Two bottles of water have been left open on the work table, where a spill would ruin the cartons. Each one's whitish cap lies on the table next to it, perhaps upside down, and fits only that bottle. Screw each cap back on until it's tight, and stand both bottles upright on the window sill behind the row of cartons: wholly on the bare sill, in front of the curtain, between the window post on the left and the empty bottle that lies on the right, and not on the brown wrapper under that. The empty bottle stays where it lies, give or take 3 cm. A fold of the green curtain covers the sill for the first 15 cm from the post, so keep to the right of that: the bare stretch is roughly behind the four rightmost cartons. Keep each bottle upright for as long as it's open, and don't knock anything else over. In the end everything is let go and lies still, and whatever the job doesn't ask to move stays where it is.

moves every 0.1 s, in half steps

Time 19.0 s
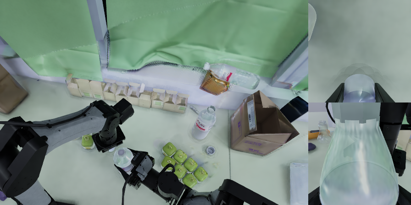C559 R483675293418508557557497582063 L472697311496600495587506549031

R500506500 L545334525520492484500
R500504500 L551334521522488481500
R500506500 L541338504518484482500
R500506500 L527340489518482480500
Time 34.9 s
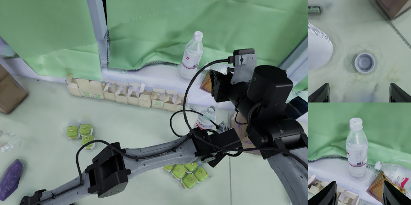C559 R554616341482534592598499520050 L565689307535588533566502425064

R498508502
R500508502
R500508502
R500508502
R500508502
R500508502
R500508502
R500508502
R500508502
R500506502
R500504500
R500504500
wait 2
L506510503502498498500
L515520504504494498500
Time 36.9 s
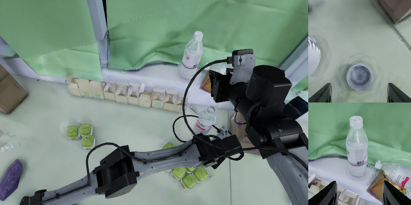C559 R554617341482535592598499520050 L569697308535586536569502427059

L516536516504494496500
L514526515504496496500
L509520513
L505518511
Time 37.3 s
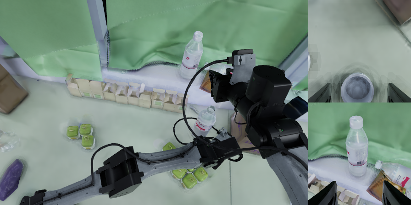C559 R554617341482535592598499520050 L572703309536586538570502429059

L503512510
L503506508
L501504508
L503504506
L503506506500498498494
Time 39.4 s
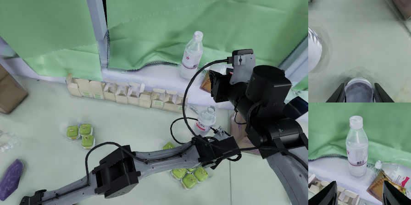C559 R554617341482535592598499520050 L568697308536585537574498432030

L509268453462476412500
R503512488493486495504 L492286445447476403500
R503524474489472489500 L470322443437480404500
R502534443484444486511 L457372460425482406500
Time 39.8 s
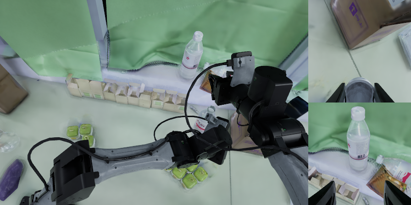C559 R555621339477542588597498526055 L568665302573561530566447447030

R499530416484422484509 L455404479417486402500
R488508389495406494514 L435418497413496403500
R472478374511396507510 L414422507411508405500
R465480367528398521513 L402404527415518407500
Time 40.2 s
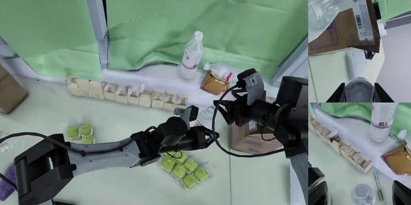C559 R559629324449552568581503559073 L558653308595519523524405479030

R461498365538404532509 L400386541421524406500
R463508381538422536508 L412398526438530428500
R467502401540438536500 L426424508452534451500
R473482435535460526500 L460458484469532475500
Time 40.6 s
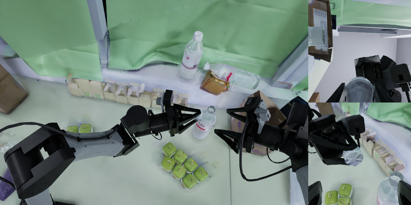C559 R557635308421535551556506582083 L544639318597484517482402506030

R480470460526474515500 L481470476483524488500
R485466477519484508500 L493482475491518495500
R492472485513492505500 L496480478500512496500
R497476488511494505500 L494478481504510496500
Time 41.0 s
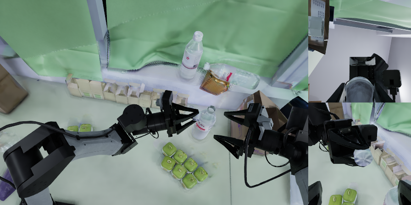C559 R555634305417529547550503587083 L543639317598483513481403515030

R497478490509496505500 L494478483506508495500
R497480490506498503500 L495478487506506495500
R497486492 L495480490504504496500
R500492498 L495480494
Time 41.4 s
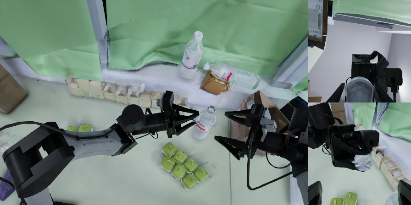C559 R555631304415526547548501588083 L543638315598482509480403514030

L496486498
L498492500
hold
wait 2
R491506509
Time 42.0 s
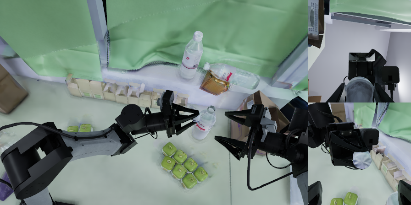C559 R555631304415525547549499587083 L543636314598480509479403514030

R480510516
R460526522
R442542524486502502500
R446544522482504502500
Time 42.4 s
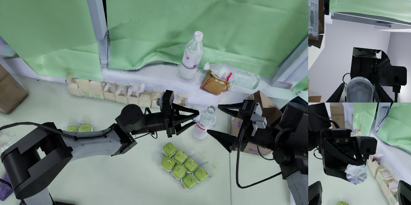C559 R549631309415522547546492588083 L543636314598480509479403514030

R456542521478508502500
R466538518482508500500
R470538517484508500500
R478538517484506500500
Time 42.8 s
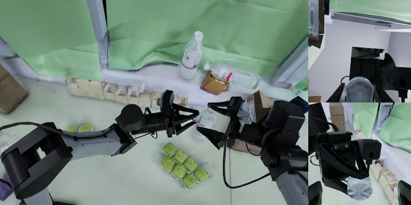C559 R543632311415523547547495588083 L543636314598480509479403514030

R483538514486506500500
R491536511488506497494
R493532507488504497494
R494530505490504497488
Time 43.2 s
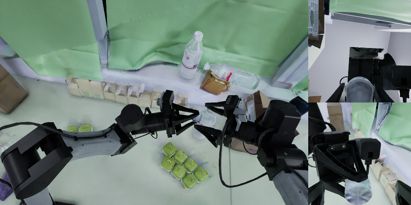C559 R542633312415523548549497587077 L543636314598480509479403514030

R494528503490502499488
R494526503492502499488
R494526503492502499488
R496524502494502497488
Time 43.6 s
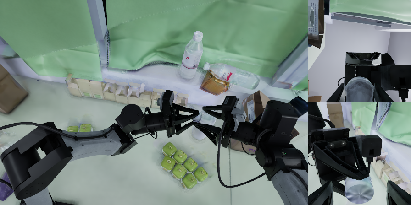C559 R541635312416525548549499587059 L543636314598480509479403514030

R498516502496502498488
R500508502498500498488
R500504500500500500488
R500500500500498500488
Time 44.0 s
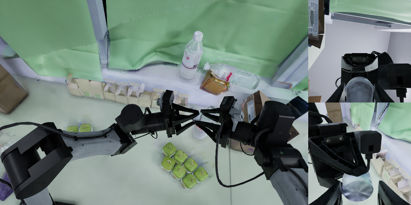C559 R541637313416526548550501587038 L543636314598480509479403514030

R500498498500498500488
R500496498502500500488
R502496500502500500488
R502498500502500500488
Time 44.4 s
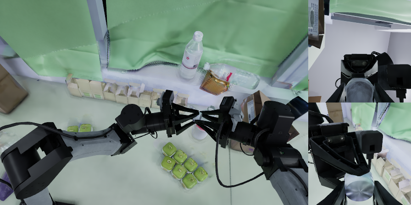C559 R541637313416526547549501587031 L543636314598480509479403514030

R502498500502500500494
R502496500502500500494
R500498500502500500494
R500498500502500500504
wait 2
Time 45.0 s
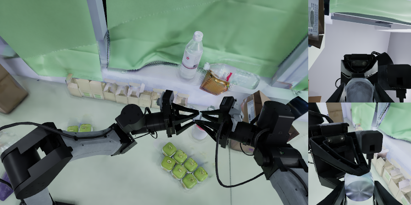C559 R541637313416526547549501587031 L543636314598480509479403514030

L500500500500500500526
L500500500500500500526
L500500500500500500514
hold
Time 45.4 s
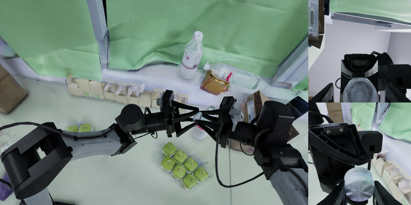C559 R541637313416526548549501587031 L543636314598480509479403514055

R521492490502500498500 L474506497502498502507
R542486479501500494500 L447514496504498502507
R550482495516500460500 L456542507544480513513
R546462519538494423500 L486566516583462525510
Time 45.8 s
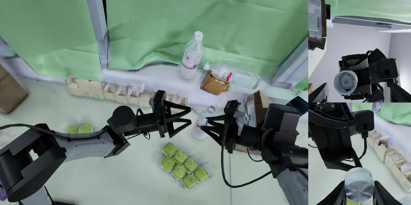C559 R546640309418535546551508586031 L537638315597481511480403509067

R544464533553478392500 L516588518615452540513
R552492537552470372500 L531602527630444550509
R556506518543452362500 L541622528636446564512
R569504503535442359500 L539632530637446572508
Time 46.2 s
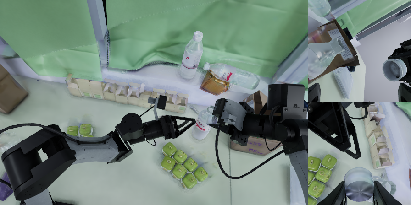C559 R553637309444571541525467591031 L541650317596491526507417445085

R579492489525428364500 L531622529639452577511
R586484481518420367500 L527614525642458583507
R579482483512426390500 L520594522621466577507
R569480486506436409500 L514578521602474567500
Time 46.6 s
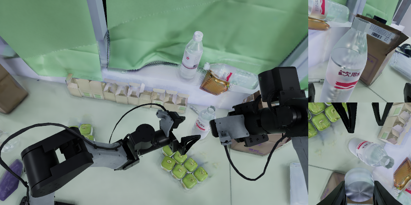C559 R564635304480593530468465588031 L545665318591505541541473413096

R548486495504458441500 L508552517567482545500
R529490505504476465500 L505538513539488530500
R517496506502488482500 L505530510520494518500
R506496503501494490500 L509528505509496513500
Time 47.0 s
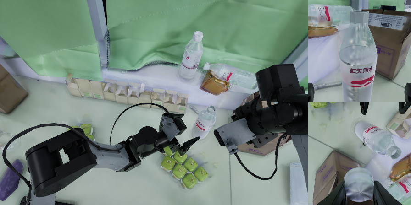C559 R568634304494595530450471582031 L544667320588507547547498412097

R502496502499496494500 L508528501505498510500
R500496502 L508528501501498508500
R500496502 L506526499501500506500
L504514500
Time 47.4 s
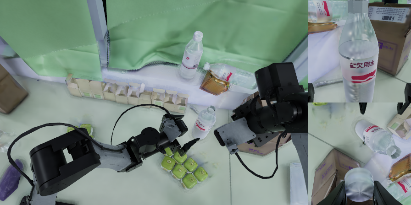C559 R569634304495595530449472581031 L545670320587509548548500412097

L504506500
L502498498
hold
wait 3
R500500500500500500490 L515502508
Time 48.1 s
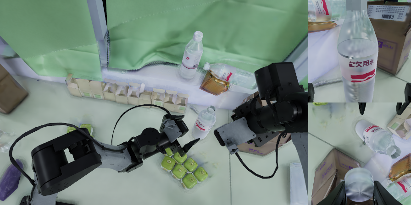C559 R568633304495595530448472581031 L546671320587509548548501412097

L528502519
L547504529
L558510536498498502500
L556510534
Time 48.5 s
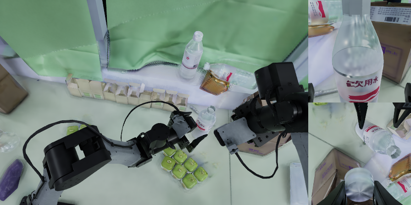C559 R568633304495595530448472581031 L554671325587509548548501412097

L550508531
L541506526
L537506524
L526506517
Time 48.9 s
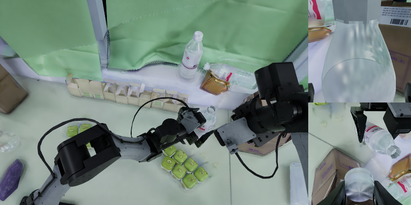C559 R568633304495595530448472581031 L561672329587509548548501412097

L520506514
L509506509
L505506506
L500508504
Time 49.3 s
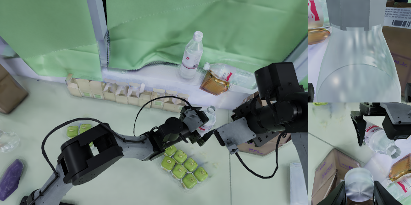C559 R568633304495595530448472581031 L563672330587508548548501412097

L500508504
L500508504498500502460
L500508504498500502460
L500506502498500500460
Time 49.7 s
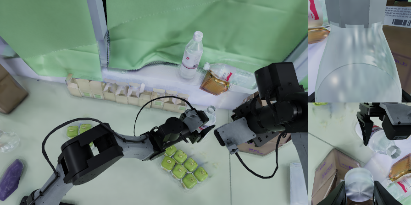C559 R568633304495595530448472581031 L563672330587509548548501412064

L500504502498500500460
L500506502498500500460
L500504502498500500460
L502466500503500494490
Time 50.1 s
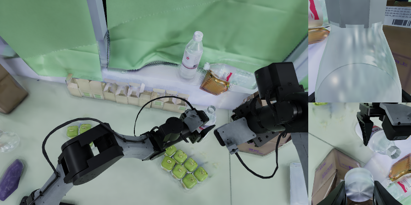C559 R568633304495595530448472581031 L563672330587509548548501412064

L504426502507500487490
L506394495508502485490
L505362489510502481490
L514376460510508479490
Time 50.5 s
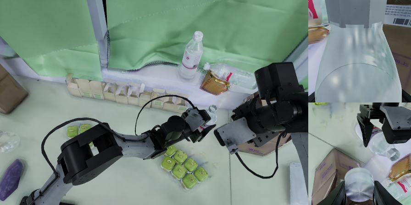C559 R568633304495595530448472581031 L564672331587512548548501412064

L523392431510514477490
L530400408512518477490
L533408400510520477490
L523410419510516477490
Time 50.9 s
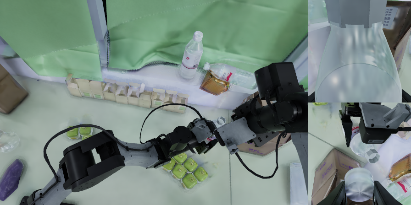C559 R568633304495595530448472581031 L570672319590511542542501409064

L514410442508512479490
L502418468508506479490
L496428486508502481490
R502520502490502499490 L493452491509502487490
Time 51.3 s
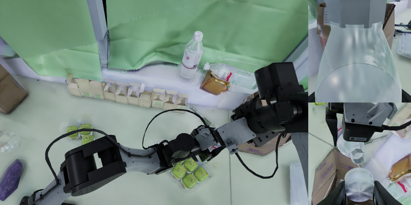C559 R569634304495596529448472581031 L572671312592509537537501407064

R504540504482504498490 L493478489509500493490
R507560505474504497490 L492500483512500499490
R510572501469504495490 L492514481516500502490
R511556495475504497490 L492510481515500504490
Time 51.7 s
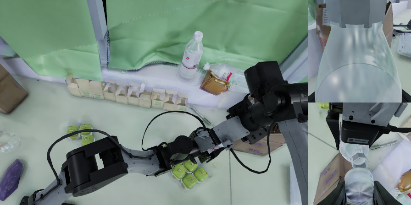C559 R568641305496598518448483584031 L572672310593507537537504407064

R509534493486504498490 L493510487511500505490
R507516493494504499490 L491510491506500503490
R507512493494504501490 L491510493
R507512491494504501490 L491510493
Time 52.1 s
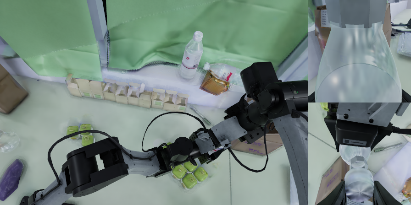C559 R568643305497599516448485584031 L572672310593506537537506407064

R507512493 L491510493
R508510495 L493510495
R506504497 L494510497
R504500498 L494510499
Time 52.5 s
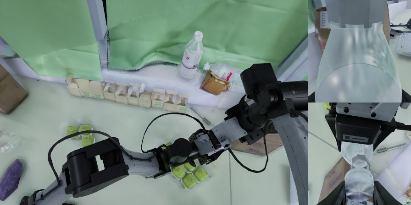C559 R569644305497599514449487585031 L572672309593505537537508407064

L496510500
L496510500
L496508500
L496508500
R496500502502500498504 L496508500
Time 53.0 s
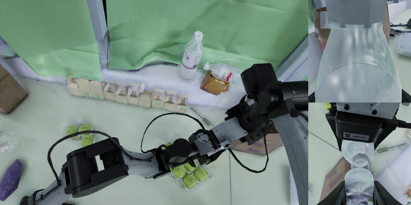C559 R569644304497599513449487585031 L571672309593505537537508407064

R495504507 L498506500
R493510509500500496500 L498506500
R493516509 L498506500
R493526511496500496500 L498504500
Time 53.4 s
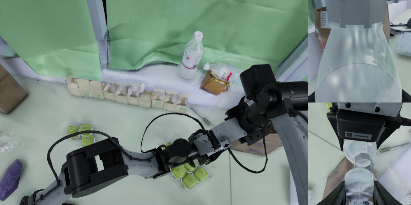C559 R570646304499599512451489586031 L571672309593505537537508407064

R491532511494498497500 L500504500
R491532511494498499500 L500504502
R489534511496496498500 L500504502
R491536507494496499500 L500504502
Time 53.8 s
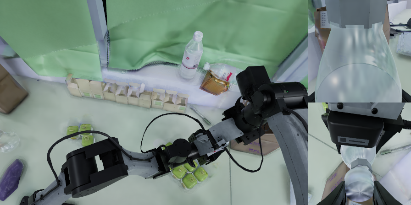C559 R569649305498599511450490586031 L571672309593506537536509407064

R496540504492498497500 L500504502
R503534506493498495500 L500504502
R503524508497498494500 L500504502
R503520508 L500504502
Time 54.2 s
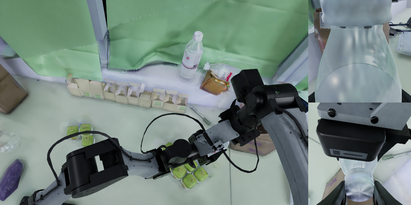C559 R568652305498600508450492586031 L571672308593506537537509407064

R503520506498544498500 L500504500
R503520506496588502500 L500504500
R503520506497624506500 L500504502
R503520506497642508500 L500504502
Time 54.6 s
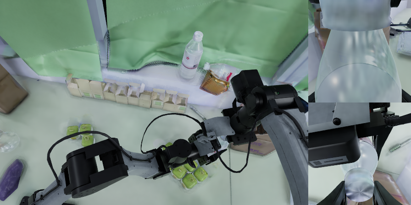C559 R568653305498600509487491599031 L571672308593506537537509407064

R503518506497650510500 L500504500
R503522506495656511500 L500504500
R503522506495658511500 L500504500
R503522506495662511500 L500504500
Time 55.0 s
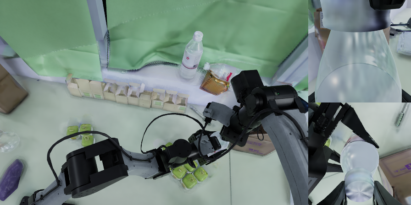C559 R567653305498599510549492587031 L571672308593506537537509407064

R503520506495664511500 L500504500
R503522506495666513500
R500500500500500500500 L500504502
R500500500500500500500 L498504504
